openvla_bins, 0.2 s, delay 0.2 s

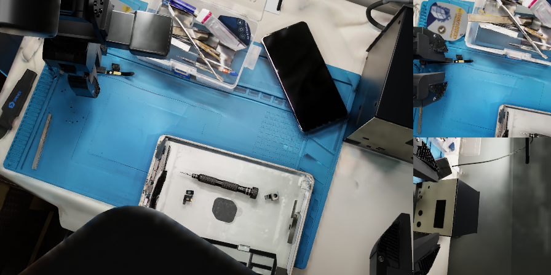R 265 84 622, 16 -88 44, 99 16 -5, 82. L -164 -99 825, 0 19 98, -15 97 -19, 19. Camera 838, 0 -18 -98

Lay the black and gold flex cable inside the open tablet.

128 128 128 128 128 128 255 127 127 129 128 128 129 64
